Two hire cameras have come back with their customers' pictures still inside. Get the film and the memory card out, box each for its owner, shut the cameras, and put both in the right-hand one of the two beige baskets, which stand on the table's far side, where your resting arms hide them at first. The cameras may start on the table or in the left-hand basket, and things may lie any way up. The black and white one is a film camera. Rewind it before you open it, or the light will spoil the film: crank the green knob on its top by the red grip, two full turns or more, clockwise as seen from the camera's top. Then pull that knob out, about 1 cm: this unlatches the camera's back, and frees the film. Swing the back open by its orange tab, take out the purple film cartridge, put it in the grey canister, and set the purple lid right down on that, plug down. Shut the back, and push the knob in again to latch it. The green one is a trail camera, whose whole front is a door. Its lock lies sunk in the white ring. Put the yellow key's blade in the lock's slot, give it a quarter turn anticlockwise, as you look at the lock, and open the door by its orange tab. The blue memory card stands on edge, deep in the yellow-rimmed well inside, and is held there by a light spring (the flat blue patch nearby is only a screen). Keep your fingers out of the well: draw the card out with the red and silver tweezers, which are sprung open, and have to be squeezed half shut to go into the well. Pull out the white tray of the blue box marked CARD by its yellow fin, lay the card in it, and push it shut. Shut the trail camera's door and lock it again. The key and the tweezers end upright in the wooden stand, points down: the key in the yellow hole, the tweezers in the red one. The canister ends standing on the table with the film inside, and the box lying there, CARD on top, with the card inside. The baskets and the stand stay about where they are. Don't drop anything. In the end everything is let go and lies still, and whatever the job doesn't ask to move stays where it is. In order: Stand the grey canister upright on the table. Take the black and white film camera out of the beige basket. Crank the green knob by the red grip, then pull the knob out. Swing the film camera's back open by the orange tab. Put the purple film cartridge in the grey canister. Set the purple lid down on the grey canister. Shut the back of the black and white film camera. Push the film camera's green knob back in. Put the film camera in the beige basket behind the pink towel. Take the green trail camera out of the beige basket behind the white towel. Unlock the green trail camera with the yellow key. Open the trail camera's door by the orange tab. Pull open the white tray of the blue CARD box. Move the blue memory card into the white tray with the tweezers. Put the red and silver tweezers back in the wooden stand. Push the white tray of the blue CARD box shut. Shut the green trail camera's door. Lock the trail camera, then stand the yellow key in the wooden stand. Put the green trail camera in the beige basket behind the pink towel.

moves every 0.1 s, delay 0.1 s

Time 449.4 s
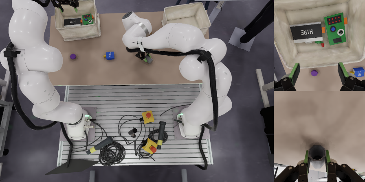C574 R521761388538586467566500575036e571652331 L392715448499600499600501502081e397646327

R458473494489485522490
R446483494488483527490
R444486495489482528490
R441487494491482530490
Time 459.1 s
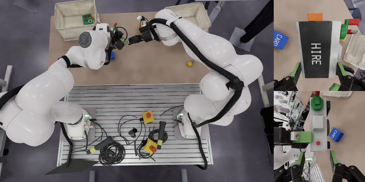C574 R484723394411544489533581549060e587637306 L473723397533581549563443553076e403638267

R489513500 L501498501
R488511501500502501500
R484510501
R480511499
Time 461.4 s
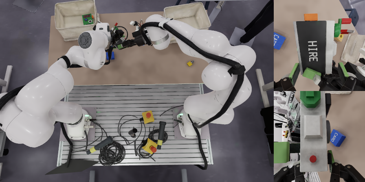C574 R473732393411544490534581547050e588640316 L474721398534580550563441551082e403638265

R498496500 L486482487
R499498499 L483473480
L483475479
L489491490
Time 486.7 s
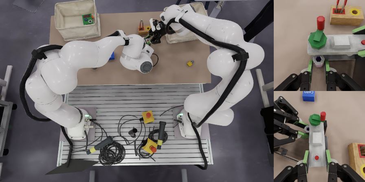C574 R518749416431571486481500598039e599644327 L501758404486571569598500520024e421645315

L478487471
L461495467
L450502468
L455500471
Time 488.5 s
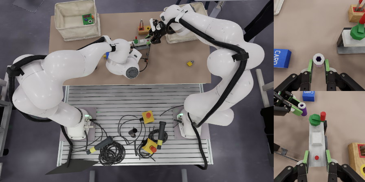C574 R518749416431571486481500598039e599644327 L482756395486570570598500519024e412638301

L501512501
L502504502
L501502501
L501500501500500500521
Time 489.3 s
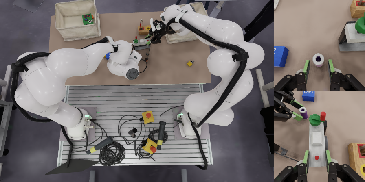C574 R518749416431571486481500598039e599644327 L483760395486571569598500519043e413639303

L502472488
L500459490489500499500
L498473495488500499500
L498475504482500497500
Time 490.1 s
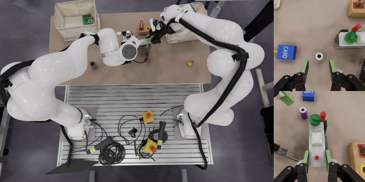C574 R518749416431571486481500598039e599644327 L483742394491588546598500520045e407636293

L501499507474500496500
L502504507473501495500
L502518507478501497500
L504524501480501497500
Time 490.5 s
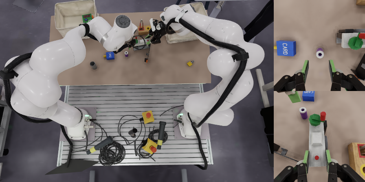C574 R518749416431571486481500598039e599644327 L482743396497599513598500520045e408638302

L503513502489500498500
L501502502497500499500
L501496498
L500499498
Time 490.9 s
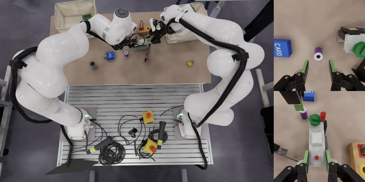C574 R518749416431571486481500598039e599644327 L482747397500600500598500519045e411640309

hold
hold
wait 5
L499511502
L498521503500500499500
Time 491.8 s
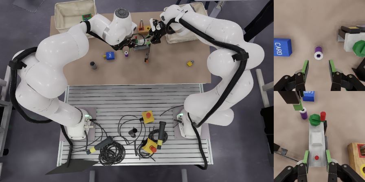C574 R518749416431571486481500598039e599644327 L482748397500600500598500519045e411640309

L498526502
L499521500
L500508499
hold
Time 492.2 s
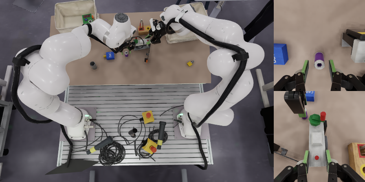C574 R518749416431571486481500598039e599644327 L482756398501600500598500519045e412641312

L500499500500500500460
L500499499500500500460
L500499499500500500460
L500499499500500500467
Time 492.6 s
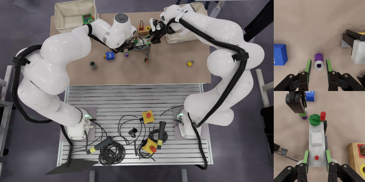C574 R518749416431571486481500598039e599644327 L482757398501600500598499519029e412641313

L500499499500500500475
L500499499500500500475
L498486499500500500475
L497472499
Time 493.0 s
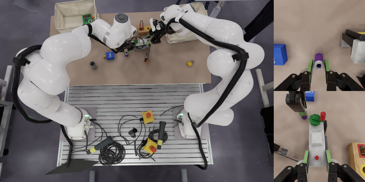C574 R518749416431571486481500598039e599644327 L482756398501600500598499519025e411641311

L475469491499507500490
L454478482499514500490
L439486478499515499490
L442483477500514499490
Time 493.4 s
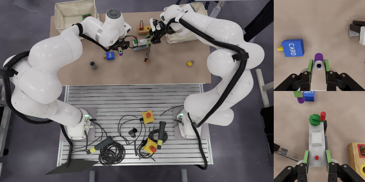C574 R518749416431571486481500598039e599644327 L470746393500600499600500507025e406637300

L444481477500515500490
L442483478500515500490
L444487479500514499490
L447490480500514499490
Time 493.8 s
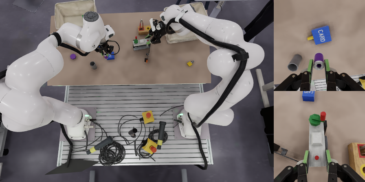C574 R518749416431571486481500598039e599644327 L446738383499600500599501485025e396635280

L458497483500513499490
L466501487500511500490
L473509490500511500490
L473513491500512500490
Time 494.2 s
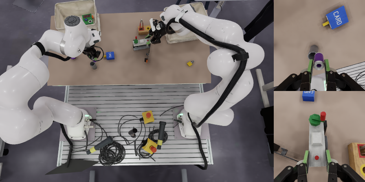C574 R518749416431571486481500598039e599644327 L430737376500600500595500467025e389637267

L483509495500507500490
L495503499
L503498501
L501500501
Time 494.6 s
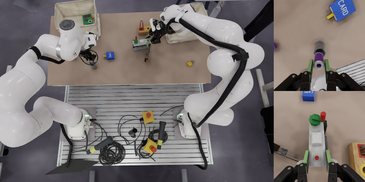C574 R518749416431571486481500598039e599644327 L424740374500600500592500460025e387638264

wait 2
L501503502
L502505503
L502506504
L501506502
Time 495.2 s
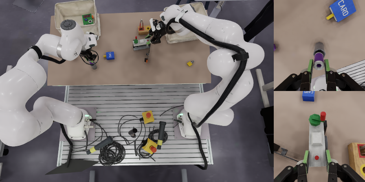C574 R518749416431571486481500598039e599644327 L425741375500600499592500460025e387638265

L501506501
L500506500
L501507501
L501508501
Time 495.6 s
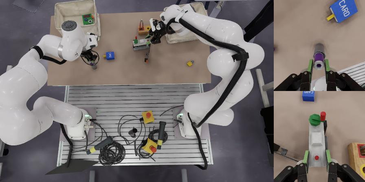C574 R518749416431571486481500598039e599644327 L425743375500600499592500460025e388638266

L501507501
L500507500
L500507500
L500507500
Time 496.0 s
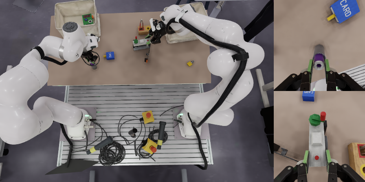C574 R518749416431571486481500598039e599644327 L425745375500600499592500460025e388637267

L501507501
L501507501
L500507500
L500508500
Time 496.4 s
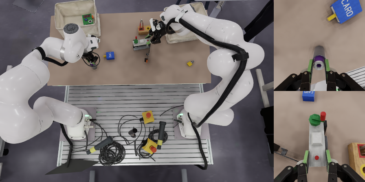C574 R518749416431571486481500598039e599644327 L425748375500600499592500460025e389637269

L500507501
L500507501
L500504501
hold
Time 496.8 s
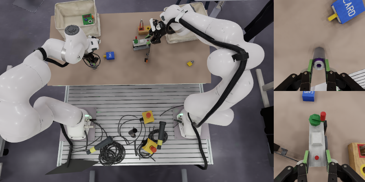C574 R518749416431571486481500598039e599644327 L425751375500600499592500460025e389637270

hold
hold
L500500500500501500515
L500500500500501500515
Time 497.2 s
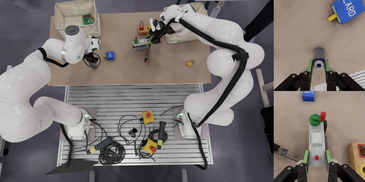C574 R518749416431571486481500598039e599644327 L425751375500600499591500460025e389637270

L500500500500500500515
L500500500500500500509
L492487505500502500524
L483474509500504499523
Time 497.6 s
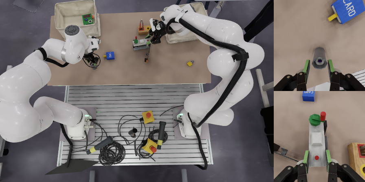C574 R518749416431571486481500598039e599644327 L424750375500600500591500459041e389637270

L461481519500507499521
L447499526500509500512
L441517531499508500500
L445517533499508500500
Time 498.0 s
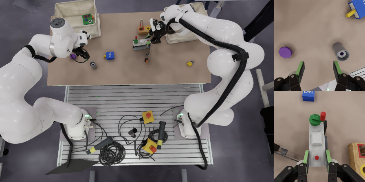C574 R518749416431571486481500598039e599644327 L407746383500600500587500450063e388637271

L457512525500506500500
L468509518500505500500
L475506514500505500500
L472506516500504500500
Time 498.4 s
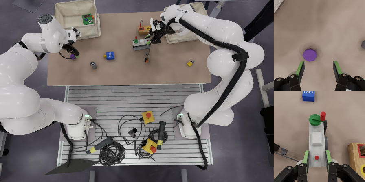C574 R518749416431571486481500598039e599644327 L390751392500600500582500443063e388635281

L482504511
L496502503
L505499500
hold
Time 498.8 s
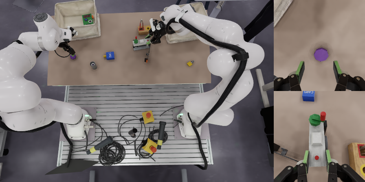C574 R518749416431571486481500598039e599644327 L384752395500600500580500441063e388635285

hold
hold
L501495498500493499500
L502490497500485499500
L502496496500483500500
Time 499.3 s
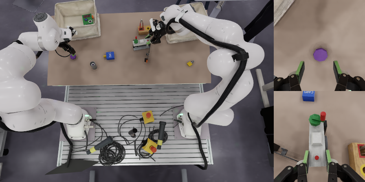C574 R518749416431571486481500598039e599644327 L384751395501600500585500447063e388635285

L503506496500483500500
L502509498500490500500
L500504501
hold
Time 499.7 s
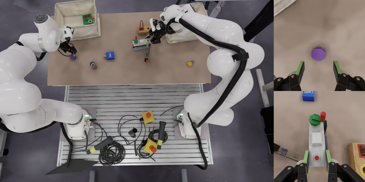C574 R518749416431571486481500598039e599644327 L385752393501600500593500463063e388635283

hold
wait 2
L500509500
L500518500500499500500
L500525501
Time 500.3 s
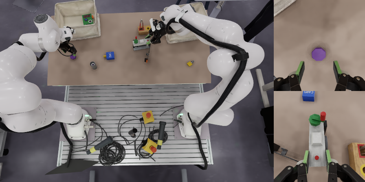C574 R518749416431571486481500598039e599644327 L385753393501600500593499464063e389635284

L500525501
L500519501
L500516501
L501508501
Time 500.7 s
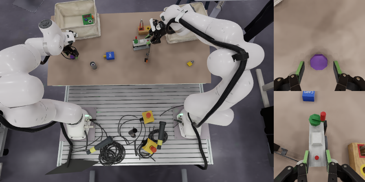C574 R518749416431571486481500598039e599644327 L384763393501600500593499464063e390635290

L501503500
L501499500500500500460
L500499500500500500460
L500499500500500500460
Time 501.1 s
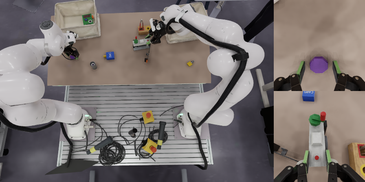C574 R518749416431571486481500598039e599644327 L385764394501600500593499464056e390635292

L500499500500500500460
L500500500500500500460
L500500500500500500460
L501485499500500500460
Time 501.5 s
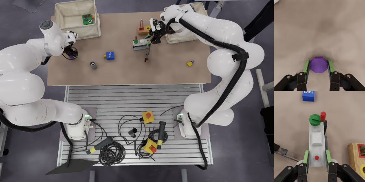C574 R518749416431571486481500598039e599644327 L384764394501600500593499464039e390635291

L501471499500500500460
L519461489500498500490
L536464478500495500490
L553475471501495501490
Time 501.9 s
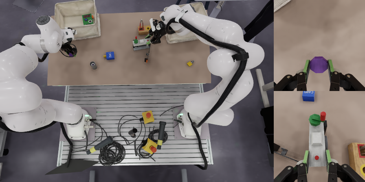C574 R518749416431571486481500598039e599644327 L389753392501600500594499466039e389635282

L553480470501496501490
L545488474500497500490
L538491479500497500490
L530495483
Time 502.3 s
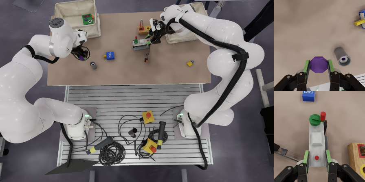C574 R518749416431571486481500598039e599644327 L410745381501600501596500471039e388637269

L529497483500498500490
L527501484500496499490
L526505485500496499490
L516505491
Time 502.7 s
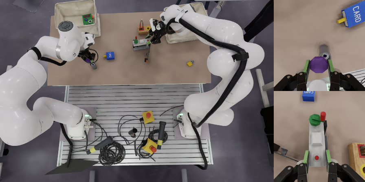C574 R518749416431571486481500598039e599644327 L422744375501600500597499475039e388638266

L505502497
L497499501
hold
hold
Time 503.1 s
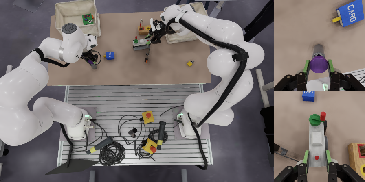C574 R518749416431571486481500598039e599644327 L425745374501600500597499476040e389638265

hold
L500503500501500501490
L500507501500499502490
L500506502
L500506502
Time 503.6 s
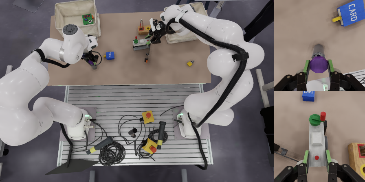C574 R518749416431571486481500598039e599644327 L425747374500600500597500477040e389638266

L500506502
L499506501
L500507502
L500507502
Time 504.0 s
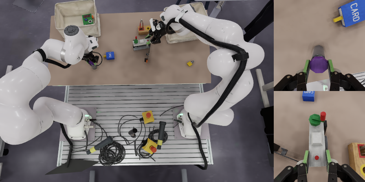C574 R518749416431571486481500598039e599644327 L425749374500600500597500477040e389637267

L500506502
L500506502
L500506502
L499507501
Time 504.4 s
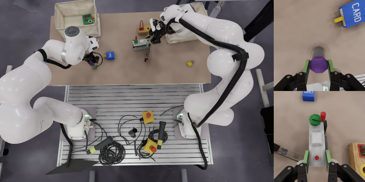C574 R518749416431571486481500598039e599644327 L425751374500600500597500477040e390637268

L499504501
L500500500
hold
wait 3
L500500500500500500524
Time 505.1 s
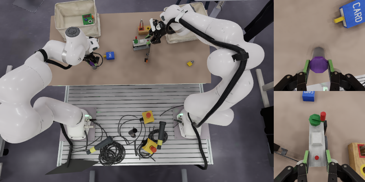C574 R518749416431571486481500598039e599644327 L425752374500600500597500477040e390637269

L500500500500500500524
L500500500500500500524
L500500500500500500518
L504485500500503501460
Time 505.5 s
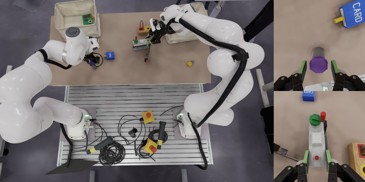C574 R518749416431571486481500598039e599644327 L425752374500600500597500477059e390637268

L509469500501506501460
L532461501503519505460
L551467501505530508460
L566478501504533510460
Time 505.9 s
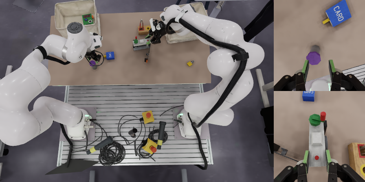C574 R518749416431571486481500598039e599644327 L434740375496600505590506458039e389638266

L562481504503532510464
L560484505502532511474
L564488504502533512484
L566495503501532514493
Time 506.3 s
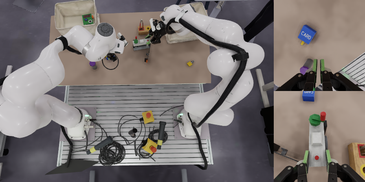C574 R518749416431571486481500598039e599644327 L460732376485598515557521421003e395636277

L566499505500531514500
L565504505499531515500
L565507505498531516500
L564513504497530517500
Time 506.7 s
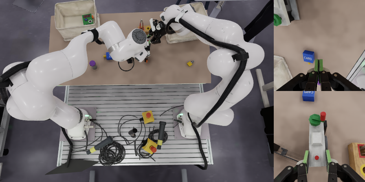C574 R518749416431571486481500598039e599644327 L487733378474593524508527404000e409637294

L565517504497529517500
L562522505496529518500
L561524504496528518500
L557529505495526518500
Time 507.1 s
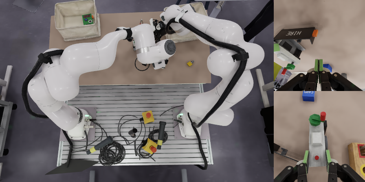C574 R518749416431571486481500598039e599644327 L513741379464587533460517410000e429648312

L555532505495525518500
L529530508497514512500
L505525512499504505500
L486517514499503501500
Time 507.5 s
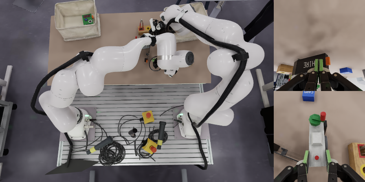C574 R518749416431571486481500598039e599644327 L530754381456581539435501424000e448665321

L484516512499504499500
L476512507500510500500
L468505507500516500500
L463499511500519499500
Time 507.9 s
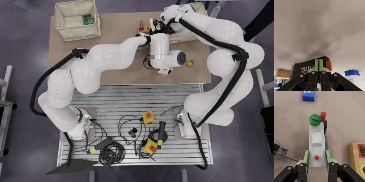C574 R518749416431571486481500598039e599644327 L522759386460581542427500431000e442661322

L465500514500518499500
L470503520500518500500
L473504523500518500500
L475501526500518500500
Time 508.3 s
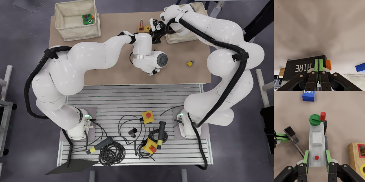C574 R518749416431571486481500598039e599644327 L509758392473581551412500453000e428649317

L475501527500517500500
L483502521500513500500
L489502515500510499500
L495501511500508500500
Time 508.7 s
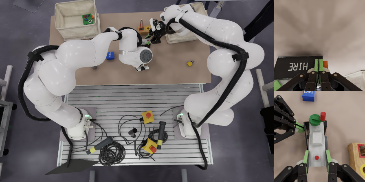C574 R518749416431571486481500598039e599644327 L500759402485581556404500473000e420644315

L495500512500506500500
L497501508500503500500
L500501502
L501501499
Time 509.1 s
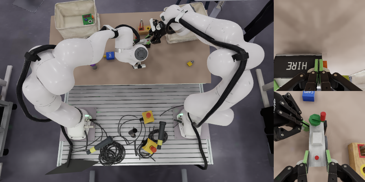C574 R518749416431571486481500598039e599644327 L498758405489581557402501480000e418644315

hold
hold
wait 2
L501493493
L502485485
